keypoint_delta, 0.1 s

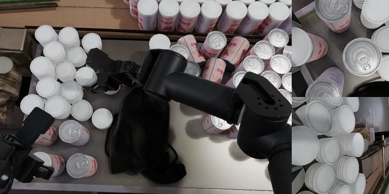R -188 759 301, -80 58 17, 21 0 98, 64. L -286 675 19, 0 100 0, 86 0 -50, 63. Camera 794, 0 96 29, 100 0 0

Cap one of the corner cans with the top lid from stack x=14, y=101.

R500500500501500505499500495 L500512499471500517529500483
